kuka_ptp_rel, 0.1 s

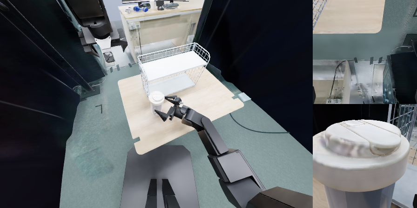R joints 2 12 17 -99 -13 41 10, 466 -3 116, 52 85 -10, 85 -52 1, 99. L joints 113 -35 -110 102 -13 -79 4, 596 218 336, 39 16 -91, -37 93 1, 99. Torso joints 100. Base. Camera 218 24 544, 50 0 -86, 0 -100 0

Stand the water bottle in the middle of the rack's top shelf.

R: PTP_REL {A1 -1.00, A2 -1.18, A3 0.67, A4 1.29, A5 0.82, A6 -0.43, A7 0.00}
R: GRIP(100.0)
L: GRIP(99.2)
